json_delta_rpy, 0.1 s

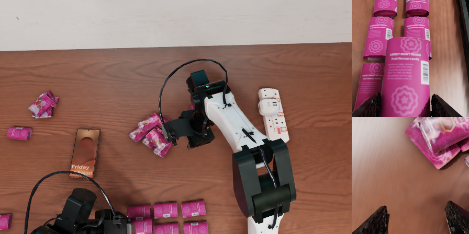R 362 -95 84, -11 28 -95, 95 32 -1, 54. L 114 78 64, 5 -72 -70, -100 -3 -4, 42. Camera 53 -43 920, 42 -2 -91, -3 -100 0

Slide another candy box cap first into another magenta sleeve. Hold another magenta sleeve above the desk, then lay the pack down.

{"right": {"rotation": {"roll": 0.2, "pitch": -0.2, "yaw": 0.2}, "grip": 0.58}, "left": {"position": {"x": 1.4, "y": -0.3, "z": -7.3}, "rotation": {"roll": 0.1, "pitch": 0.2, "yaw": 0.1}, "grip": 0.38}}
